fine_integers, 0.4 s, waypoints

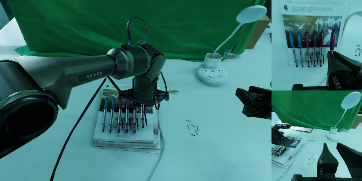R 315 -254 198, 91 25 -34, 26 -96 -2, 35. L 339 18 81, 14 -2 -99, 2 -100 3, 8. Camera 5 53 518, 68 -2 -73, 2 -100 4
31458,-25425,19842,-24232,-3101,-17001,3512,33885,1804,8132,31088,295,2245,814

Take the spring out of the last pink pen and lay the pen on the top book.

31539,-26426,19834,-24581,-2820,-17020,3562,33715,1438,5828,31368,164,2380,0
